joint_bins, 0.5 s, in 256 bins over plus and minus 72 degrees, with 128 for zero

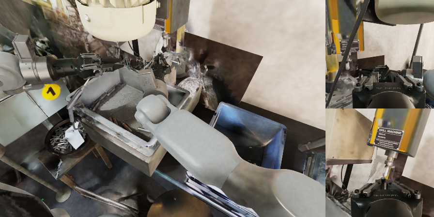R joints -166 -71 112 97 68 -2 45, 641 164 424, 84 55 2, 52 -81 27, 10. L joints 138 -18 -98 -139 -84 10 0, 453 178 480, 82 -56 -10, -57 -82 0, 30. Camera 179 -199 774, 52 40 -75, 61 -80 0

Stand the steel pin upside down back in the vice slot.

132 115 126 115 145 135 133 0 128 128 128 128 128 128 128 76
